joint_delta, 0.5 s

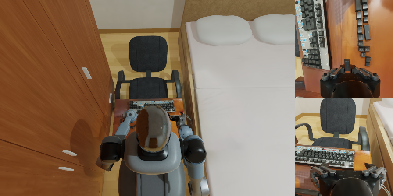R joints -89 80 30 116 6 -31 -5, 410 -205 140, 79 13 -60, 15 -99 -2, 104. L joints 60 -74 -7 -105 85 24 82, 380 176 65, 27 9 -96, -96 5 -27, 15. Camera -166 15 1526, 46 1 -89, -1 -100 -1

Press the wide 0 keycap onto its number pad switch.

L371469509596480495530494
